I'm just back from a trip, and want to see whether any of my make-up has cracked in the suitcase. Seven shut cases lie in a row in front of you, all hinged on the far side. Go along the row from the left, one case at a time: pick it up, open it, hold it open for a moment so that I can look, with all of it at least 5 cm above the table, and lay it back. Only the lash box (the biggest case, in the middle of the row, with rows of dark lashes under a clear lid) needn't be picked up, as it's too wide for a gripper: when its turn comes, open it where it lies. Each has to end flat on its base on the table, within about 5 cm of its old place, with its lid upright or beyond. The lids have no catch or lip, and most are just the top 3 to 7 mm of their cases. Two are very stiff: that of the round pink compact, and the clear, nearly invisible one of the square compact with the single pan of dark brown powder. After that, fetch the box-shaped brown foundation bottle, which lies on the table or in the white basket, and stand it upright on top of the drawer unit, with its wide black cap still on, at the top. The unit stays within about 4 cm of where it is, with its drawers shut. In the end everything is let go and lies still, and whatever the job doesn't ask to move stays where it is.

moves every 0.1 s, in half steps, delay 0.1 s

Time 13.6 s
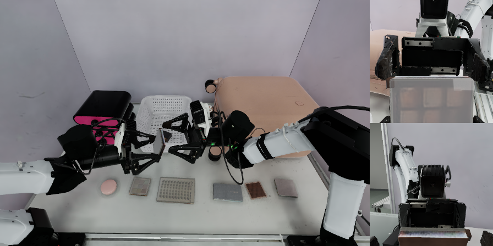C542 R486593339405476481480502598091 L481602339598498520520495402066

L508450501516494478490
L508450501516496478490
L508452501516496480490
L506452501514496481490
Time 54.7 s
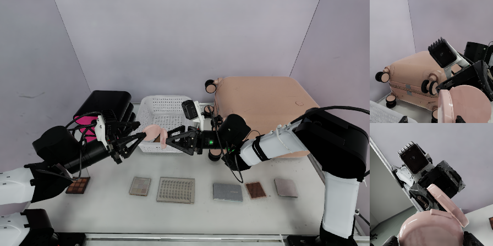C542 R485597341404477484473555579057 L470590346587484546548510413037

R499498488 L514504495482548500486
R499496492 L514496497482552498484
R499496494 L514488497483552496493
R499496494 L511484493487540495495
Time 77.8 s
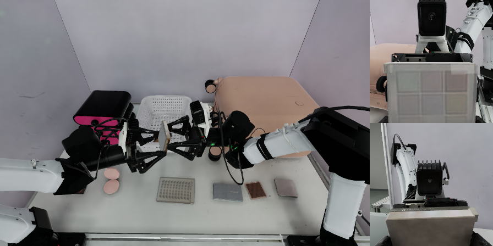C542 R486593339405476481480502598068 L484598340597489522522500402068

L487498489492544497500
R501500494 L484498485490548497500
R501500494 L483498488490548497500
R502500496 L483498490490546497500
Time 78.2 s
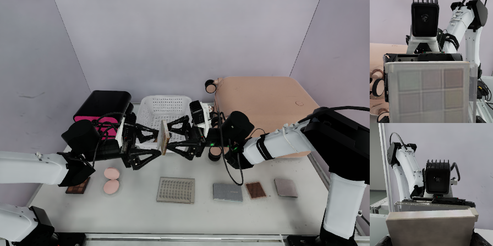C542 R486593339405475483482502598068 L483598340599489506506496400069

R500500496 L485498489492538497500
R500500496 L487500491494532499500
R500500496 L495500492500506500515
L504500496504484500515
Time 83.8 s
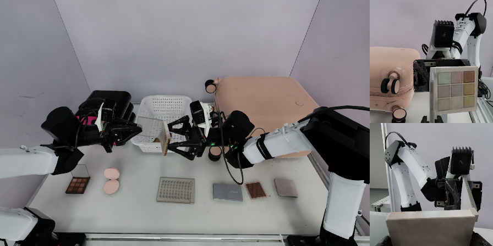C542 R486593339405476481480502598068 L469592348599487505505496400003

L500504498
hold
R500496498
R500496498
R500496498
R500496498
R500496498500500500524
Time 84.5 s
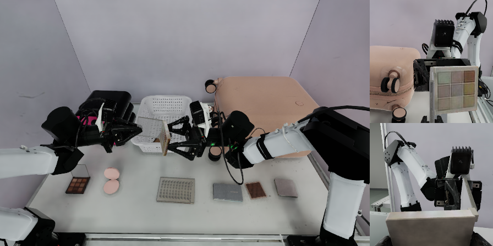C542 R486594339405476481480503598068 L469593348599487505505495400003

R500496498500500500524
R500496498502500502520
R500500496 L499484508499494494498
L499476510501492492498
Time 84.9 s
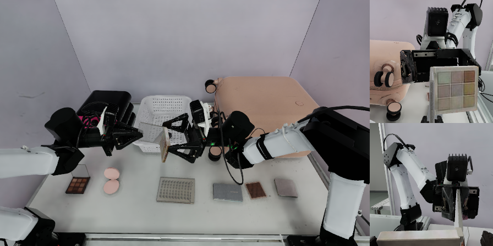C542 R486593340405475482481504598091 L469596347600491501500495400003

R500502498 L499476510501492492498
R510506499 L499476510503492492498
R520510502 L499480508503492494498
R526512503 L482484504500488498498
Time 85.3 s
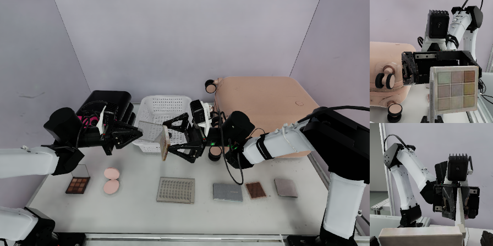C542 R486593340405474482481504598091 L469595347599490502502495400003

R533514505 L466488499496486504498
R528514501 L456506498491478515498
R522510498 L452528503486472525498
R516506494 L465562512480470538498
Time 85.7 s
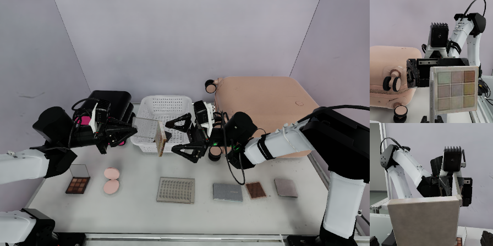C542 R488594340405474483481503598091 L466591346599488507507496400003

R513506493 L474592521473472549498
R513506493 L482604526469476555498
R512506495 L484594526474480559498
R508502497 L486578519482488558498
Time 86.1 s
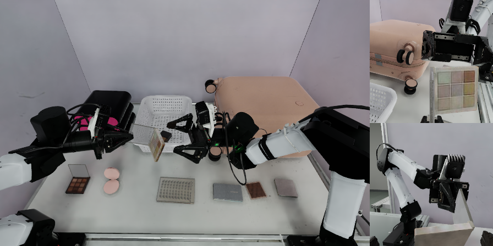C542 R489594340405475482481502598091 L462599348598506521521490403003

L487572513486496558498
L491576507486504560498
L492574499484510560498
L491566495486516558498
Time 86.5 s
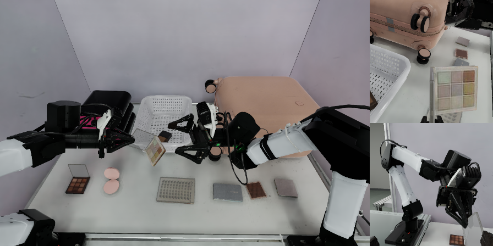C542 R490594339405475480479501598091 L460610353589536527533488406003

L489560493487518556498
L489556491487524554498
L489554489487526552498
L489548487487530550498
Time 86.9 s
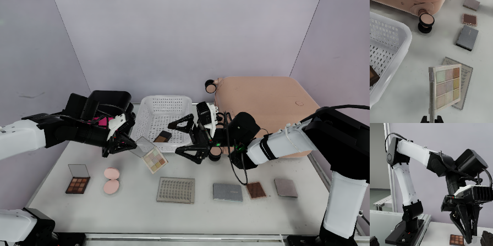C542 R490594339405475480479502598091 L459620355577560519531490406003

L488546485485532548498
L488542483484536546498
L488540483482538544498
L486540479480540542498
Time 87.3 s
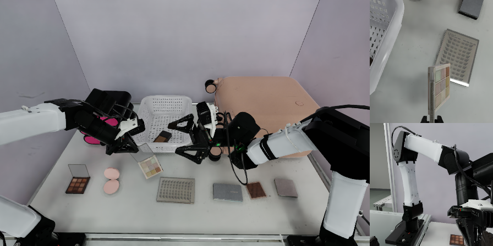C542 R490594339405475480479502598091 L458628357562578507523490403003

L486538477478542540498
L483534476478544538498
L483532474476544537498
L483544474478536526498
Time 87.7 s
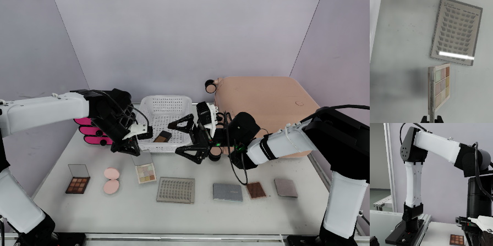C542 R490594339405475480479502598091 L458634359547588494512487402003

L481558474482526518498
L481562474485518510498
L485562475486512503498
R503520512495508488489 L488556481488510501498
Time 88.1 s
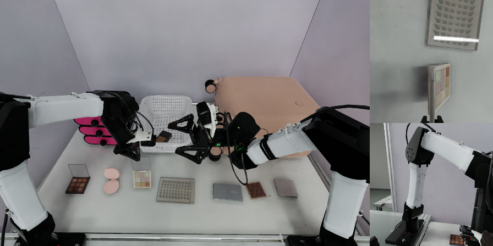C542 R490594339405475480479502598091 L457643359535592484502483402003

R508538521490516477489 L489552487490508499498
R511556533487524467481 L491542487490508499498
R510564541488528461488 L492536485492506499498
R509574545488528457480 L492530483490506499498
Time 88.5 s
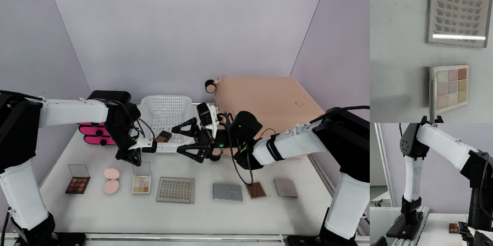C542 R492598341402483487485509598073 L456650359534592483500482402003

R509586545487528451487 L492526481490506499498
R511594545487524447480 L492520481490506499498
R512596541488522445488 L492516479488504499498
R510594539490518445481 L492512477488504499526
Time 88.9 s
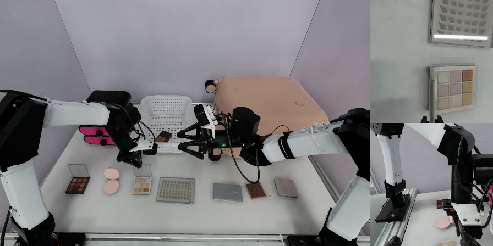C542 R495607347400504500500518598049 L456653359535592484499483401003

R506584538494514444488 L492508477488504499526
R504570536497508446480 L492506477488504499540
R503568532497504446487 L490502477488504499529
R503576526496500444480 L490490477486504499521
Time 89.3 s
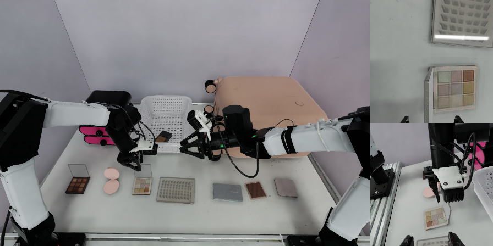C542 R496618352405529507514522597026 L457654359535592484499484401042

R500590522492496442488 L490478479488504499506
R500602516490492441483 L496456478488504501500
R499606514488490441490 L502434480490504501500
R499598508490486443500 L527428467494504505500
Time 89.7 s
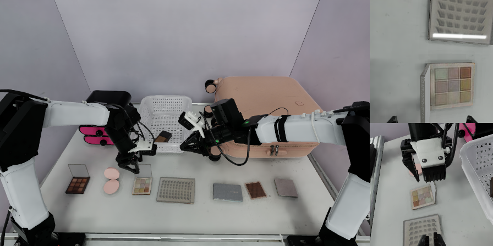C542 R496626357415552507521521595002 L456653359534593482499481402055

R496590502490482445500 L545430449499506508500
R495568492494482458500 L541446444499506510500
R494562484492480463500 L544458435501504512489
R494558479492478465500 L544466441505500512489
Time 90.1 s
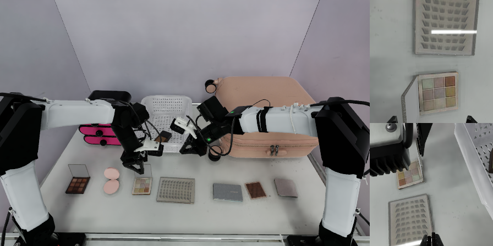C542 R496636360427569503523521595000 L461648354530594481495482402055

R486554483493476467500 L550472441507498511493
R484556483491476467500 L560480434511500511486
R486560479488474465500 L564488435513498509486
R488558477488474465500 L565494443517496506491
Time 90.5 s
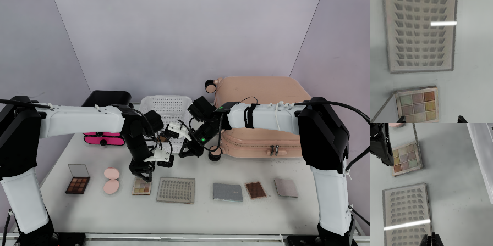C542 R495642361440580495520521596000 L470648343521596483493484401036

R488560477488472463500 L563504447516492502485
R491560473486470463500 L558514452516490502485
R493556473486472465500 L548520459514490503491
R499556468485472467500 L537526464510488503489
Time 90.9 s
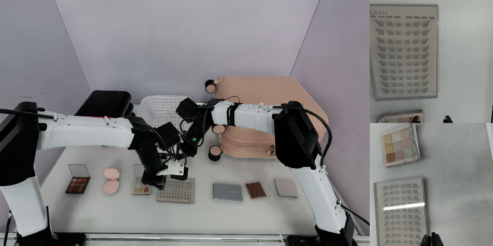C542 R492647362451587489516521597000 L480649335520598491492493401018

R503552466485474469500 L529528471506490503489
R503544468485476473500 L522528476504490504494
R503540468487478475500 L518524478504492504500
R507534467488480479500 L510518483502494504500
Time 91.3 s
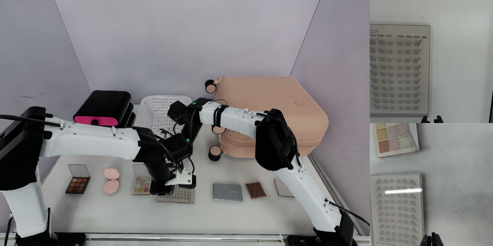C542 R490653362464592482510523597000 L487652330520598498495499400003

R507528467488484485500 L506516483502494504496
R509524467489486489500 L505516485500496504500
R505520469491488493500 L504518483
R500518476493490495500 L506518481500498504500
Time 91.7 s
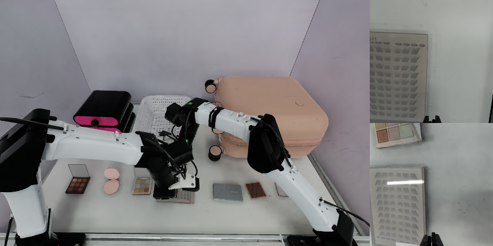C542 R491654361471593479509525596000 L489653329521598501497502400000

R496518478494490497500 L506518481
R496516480496492498500 L502514484
R496514484496494498500 L499512488
R499506490 L493510491
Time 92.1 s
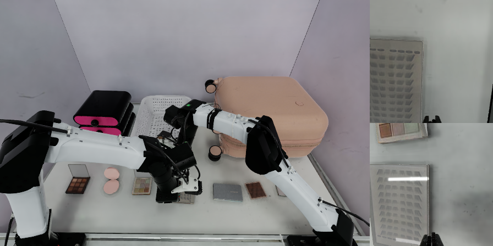C542 R491656359473593477506526596000 L491655327521598502497503400000

R501504494 L493508493
R502504498 L491508491
L491508491
L491508491
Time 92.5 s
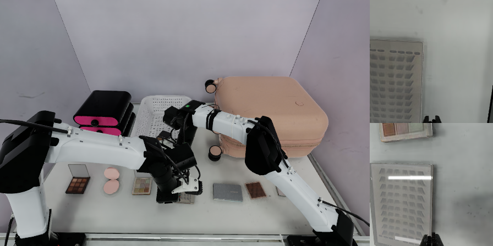C542 R491656358474593476504526596000 L491655327521598502498503400000

L493508493
L493506495
L494502497
L494500499
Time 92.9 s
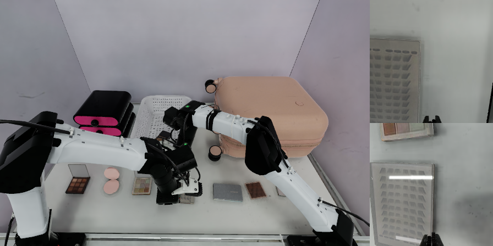C542 R491656358474593475505527596000 L491656326520598502498502400000

L496498498
L496498498
hold
hold
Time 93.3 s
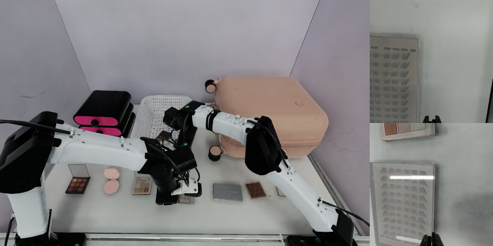C542 R491656357474593475504527596000 L490656326519598501498502400000

hold
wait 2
R502514502 L501518506
R504530500500504500500 L499538512500504500500
R504526500 L499538512
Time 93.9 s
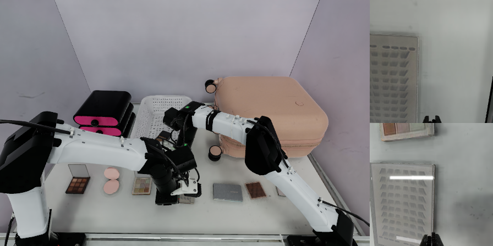C542 R491657357473593475504527596000 L490656326518598501498501400000

R499516506502506504500 L506546516502506498500
R489498513507508509500 L512542515501508494500
R491500513507508509500 L514540517503510492500
R491490511507508507500 L514532517503508492500
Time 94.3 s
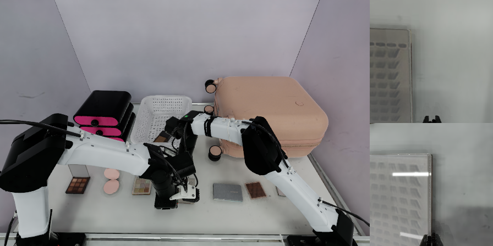C542 R494668355477593472506531595000 L488663325515599500496501400000

R487476515509508509500 L516524515503508492500
R487480513509506507500 L517518512501506492500
R491484511509506507500 L515516513501506492500
R491490511509506507500 L511518511501506494500
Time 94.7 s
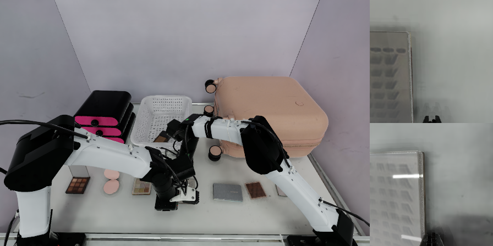C542 R494670355475593472508530595000 L488667326516599500494501400000

R491488511507506505500 L509514511500504496500
R491494511506504503500 L509510511500504496500
R491500511506504503500 L511506511499504494500
R495502509504504502500 L513502511501504494500
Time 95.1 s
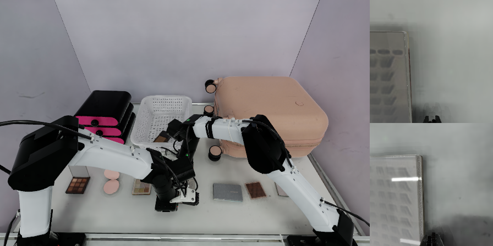C542 R493670356473593474508529595000 L488669326516599500493501400000

R497502506 L513502509501504494500
R499502508504504500500 L511502509501502494500
R499502506504504500500 L511502509
R501502506504504498500 L507502505
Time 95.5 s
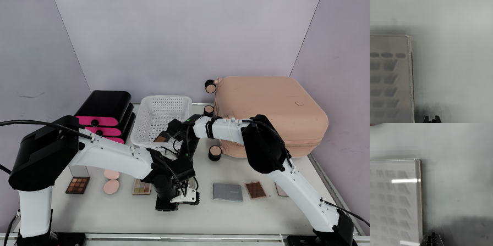C542 R492670356471592474509530595000 L489669327517598501492502400000

R501502506506504497500 L504502502
R501502508506502497500
R501502506
R501502506
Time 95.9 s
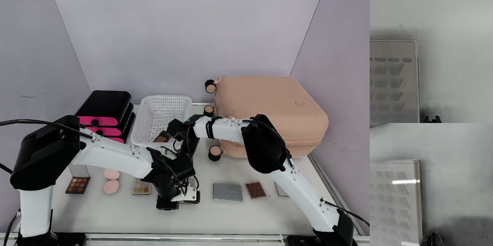C542 R492670356471592474510530595000 L490669328519598501492503400000

R501500506
R501500506
R501500506
R500500504
R500500504
R500500504
R500500504
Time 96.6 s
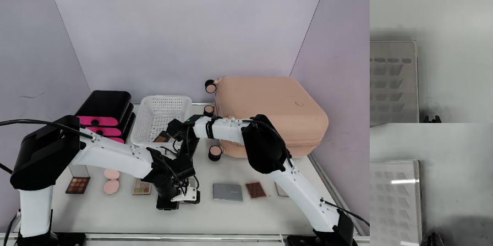C542 R492670356471593475510529595000 L490669328519598501492502400000

hold
hold
R500500504500500500507 L498500500498500500514
L498502500498500500512
L498500498498500500511
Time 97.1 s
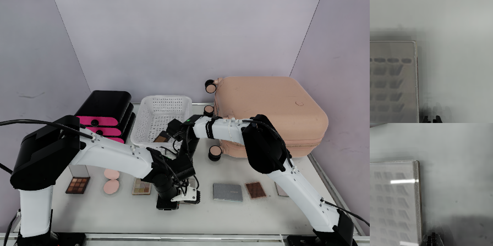C542 R492670356472593475510528595000 L490669328519598501492502400007

hold
hold
hold
L498500500500500502508
L498500502500500502508
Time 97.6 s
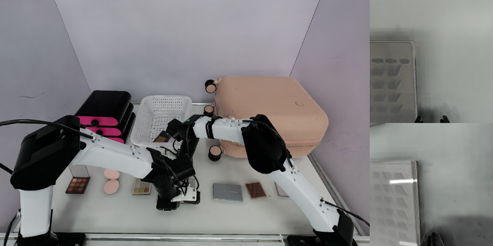C542 R492670357472593476510527596000 L490669327519598500492502400014

L498500502500500500505
R500500496
R499500494
R499500494
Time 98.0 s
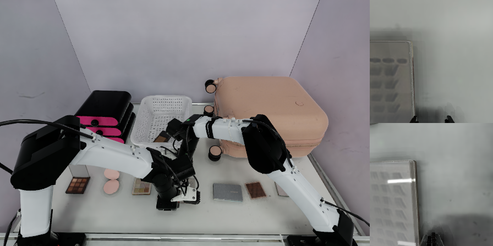C542 R492670357472594478510526596000 L490669327519598500492501400020

R499500494 L500500500502500500507
R499500494 L500500500502500500507
R499500494 L500500500502500500505
R499500494
R499500494
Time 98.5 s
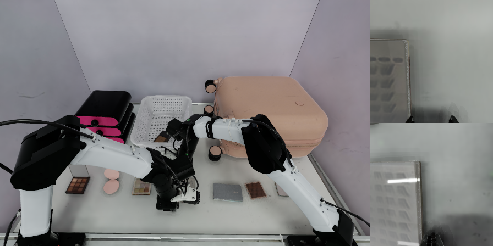C542 R492670357472593478510526596000 L489669327519598500492501400026

R499500494
R499500494 L502498502502500500508
R500500496 L502498502502500500508
R500500496 L502498502502500500505
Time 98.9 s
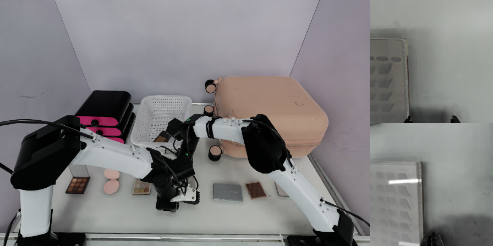C542 R492670357472593477511527596000 L489669327519598500492501400029

R500500496 L502498502
L502498504
L502498504
L502498502500500500506
L502498502500500500506
